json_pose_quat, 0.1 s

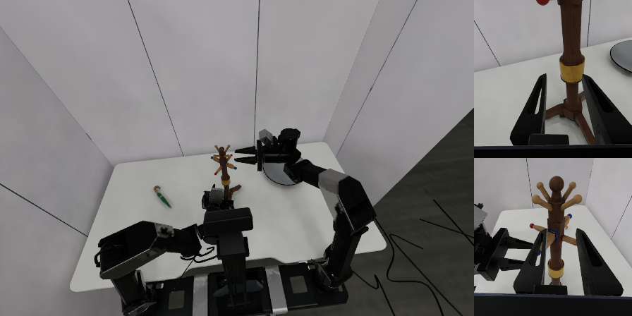R 342 -48 296, 13 99 -2, 99 -13 -1, 35. L 289 29 182, 98 -17 -8, -18 -98 -10, 41. Camera -122 -13 809, 66 -4 -75, -10 -99 -3
{"right": {"position": [0.342, -0.048, 0.296], "rotation": [0.465, -0.540, -0.466, -0.524], "gripper": 0.035}, "left": {"position": [0.289, 0.029, 0.182], "rotation": [0.026, 0.729, -0.099, 0.677], "gripper": 0.041}}

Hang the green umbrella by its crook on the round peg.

{"right": {"position": [0.338, -0.081, 0.295], "rotation": [0.467, -0.540, -0.467, -0.521], "gripper": 0.036}, "left": {"position": [0.288, 0.050, 0.164], "rotation": [0.004, 0.750, -0.115, 0.651], "gripper": 0.042}}
